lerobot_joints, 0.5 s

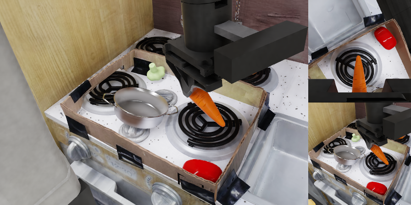R joints -6 90 64 -64 7 113, 286 -10 78, -1 -12 -99, -88 48 -5, 23. Camera -20 -160 340, 61 45 -65, 55 -83 -7
{"j1.pos": -6.2, "j2.pos": 90.4, "j3.pos": 64.3, "j4.pos": -63.9, "j5.pos": 6.6, "j6.pos": 112.7, "grip.pos": 31}

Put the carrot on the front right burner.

{"j1.pos": -3.9, "j2.pos": 99.3, "j3.pos": 66.4, "j4.pos": -63.0, "j5.pos": 14.8, "j6.pos": 110.4, "grip.pos": 0}
